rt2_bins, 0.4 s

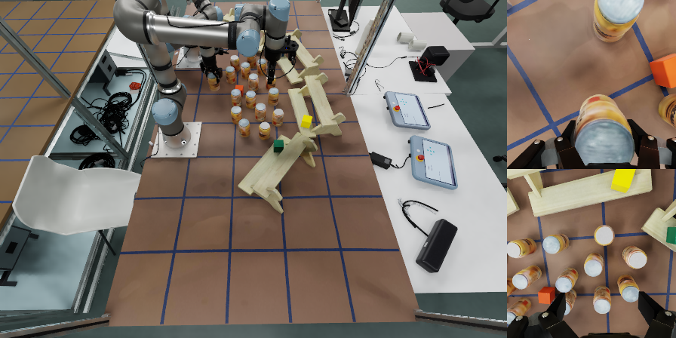R 500 -235 308, -5 9 -99, -5 -99 -9, 88. L 179 0 108, 0 0 -100, 89 -45 0, 65. Camera 428 -1130 1005, -1 49 -87, 100 0 -1

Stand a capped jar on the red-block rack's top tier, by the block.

0 128 128 128 128 128 128 0 137 168 164 128 128 146 183
